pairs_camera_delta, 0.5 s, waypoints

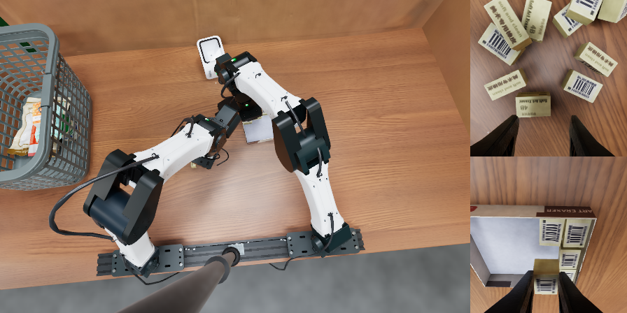R 60 -138 854, 27 25 93, -20 -93 31, 19. L -96 -8 823, -19 15 97, 37 -90 21, 40. Camera 824, -1 -32 -95

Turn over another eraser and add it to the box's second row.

R: position x=+6 y=+5 z=+12 rotation rx=-1.5 ry=+0.6 rz=-0.2 grip=-6 | L: position x=-8 y=+8 z=+15 rotation rx=-2.9 ry=-1.7 rz=+0.1 grip=+1
